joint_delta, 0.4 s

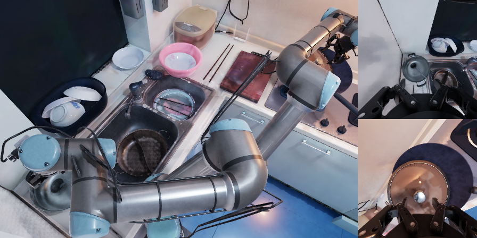R joints -193 -129 -49 -92 112 -152, -206 -950 458, 36 -9 -93, -69 64 -33, 75. L joints -44 -54 -111 -86 71 -138, 373 284 597, 45 -1 -89, 2 -100 2, 88. Camera -127 299 1315, 32 -46 -83, -82 -57 0

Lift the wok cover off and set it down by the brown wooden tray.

R505499467534503505499
